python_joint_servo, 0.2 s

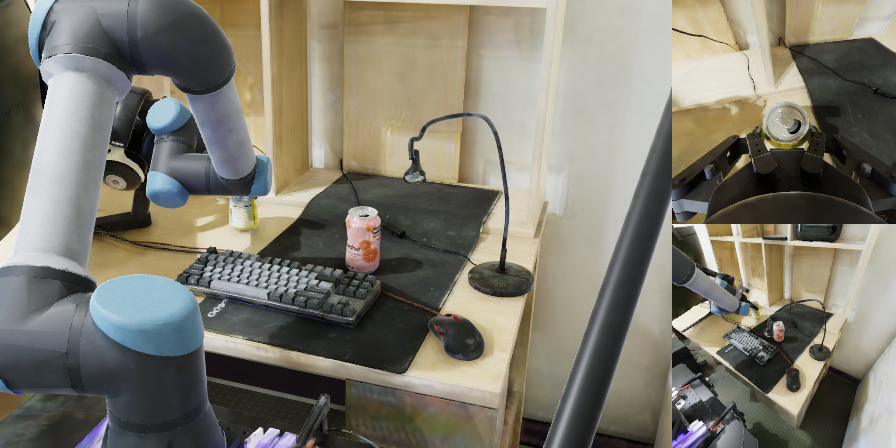R joints -164 -46 94 -179 -109 21, 735 271 89, 68 -15 -72, -20 -98 1, 59. Camera -620 -460 660, 86 33 -39, 36 -93 0
arm.servo_j([-2.856, -0.796, 1.649, -3.124, -1.906, 0.364])
arm.gripper.move(0.059)

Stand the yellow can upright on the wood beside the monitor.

arm.servo_j([-2.856, -0.791, 1.646, -3.129, -1.908, 0.365])
arm.gripper.move(0.025)
